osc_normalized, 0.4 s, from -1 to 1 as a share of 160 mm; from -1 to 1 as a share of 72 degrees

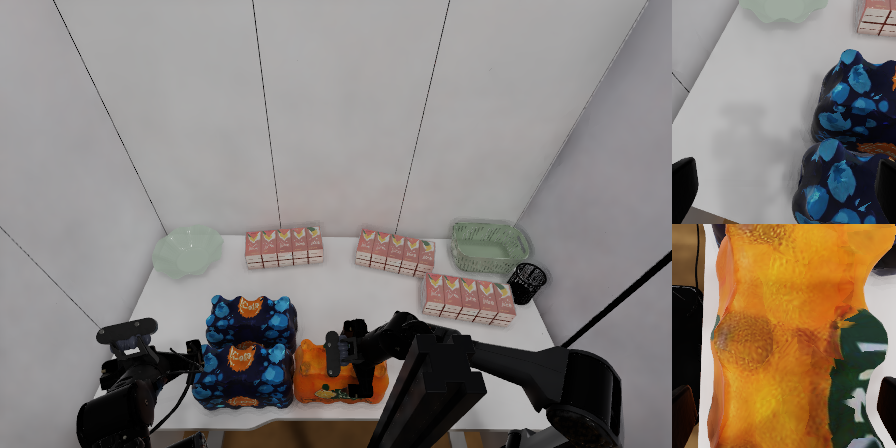R 184 7 148, 13 40 -91, 98 6 16, 100. L 147 347 270, 65 21 -73, 29 -96 -2, 100. Camera -115 51 891, 70 -2 -72, 0 -100 3

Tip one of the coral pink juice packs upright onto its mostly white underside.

[0.293, -0.316, 0.359, -0.005, 0.035, -0.218, -0.80, 0.000, 0.000, 0.000, 0.000, 0.000, 0.000, -1.00]
